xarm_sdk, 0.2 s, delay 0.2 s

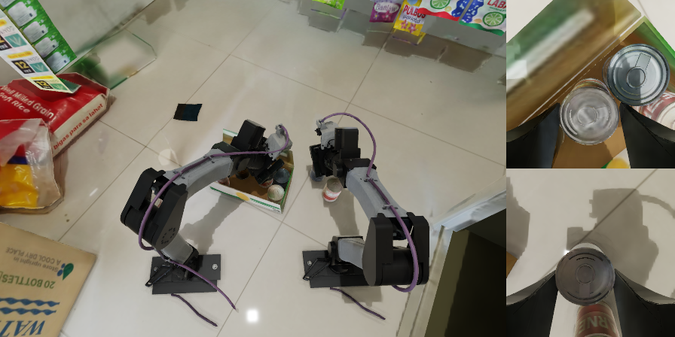R 298 -210 78, 64 16 -75, 25 -97 1, 53. L 286 -29 83, 29 -60 -75, -90 -44 0, 57. Camera -158 19 900, 48 0 -88, -3 -100 -2
right.set_servo_cartesian([297.7, -210.2, 77.5, 179.4, -41.5, 14.6])
right.set_gripper_position(515)
left.set_servo_cartesian([285.7, -28.5, 83.1, 179.9, -41.6, -63.7])
left.set_gripper_position(559)

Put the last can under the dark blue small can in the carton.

right.set_servo_cartesian([299.2, -210.0, 87.7, 178.9, -43.8, 15.2])
right.set_gripper_position(380)
left.set_servo_cartesian([285.8, -26.5, 116.4, 183.1, -45.1, -65.7])
left.set_gripper_position(551)
